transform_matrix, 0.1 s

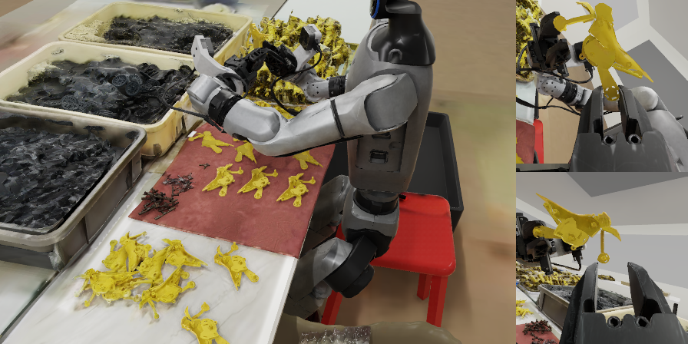R 277 -178 233, 55 55 63, 55 -81 22, 29. L 248 -82 258, -40 -91 15, -33 30 90, 15. Camera 51 863 687, 17 -78 -60, -98 -21 0
right matrix: -0.628 0.550 0.550 0.277 -0.228 -0.806 0.546 -0.178 0.744 0.217 0.632 0.233; gripper: 0.029
left matrix: 0.856 -0.332 -0.397 0.248 -0.305 0.296 -0.905 -0.082 0.418 0.896 0.152 0.258; gripper: 0.015

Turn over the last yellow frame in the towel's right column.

right matrix: -0.546 0.531 0.648 0.272 -0.169 -0.827 0.536 -0.187 0.821 0.183 0.541 0.225; gripper: 0.030
left matrix: 0.770 -0.477 -0.424 0.246 -0.372 0.204 -0.905 -0.072 0.518 0.855 -0.020 0.226; gripper: 0.000
